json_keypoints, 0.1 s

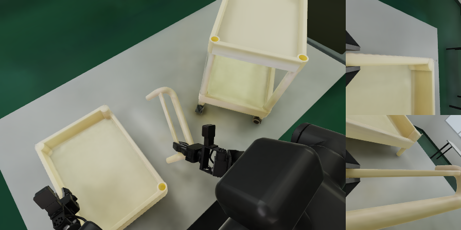R 364 -96 110, 86 17 -47, -15 -81 -57, 13. L 510 358 126, 80 -3 -61, -5 -100 -2, 22. Camera 112 164 980, 37 -34 -86, -68 -73 0
{"right": {"points": [260.6, -117.0, 166.6, 366.6, -82.8, 118.9, 361.7, -109.5, 100.3]}, "left": {"points": [414.8, 361.5, 198.1, 509.2, 337.1, 125.1, 511.3, 379.3, 125.9]}}

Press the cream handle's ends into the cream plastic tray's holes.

{"right": {"points": [260.9, -117.1, 166.7, 365.9, -87.9, 115.4, 363.0, -104.1, 104.1]}, "left": {"points": [415.5, 361.1, 197.1, 509.7, 347.2, 123.5, 510.7, 367.2, 123.7]}}
